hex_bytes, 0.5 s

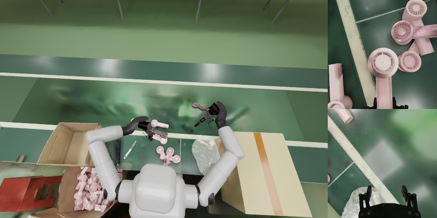R 297 1120 420, -28 96 -6, 67 24 70, 71. L -93 1164 313, 18 98 -7, -34 0 -94, 34. Camera 1256, 0 90 45, 100 0 0

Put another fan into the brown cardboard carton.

8008008008008008000007548087458AE81E7BFFFF
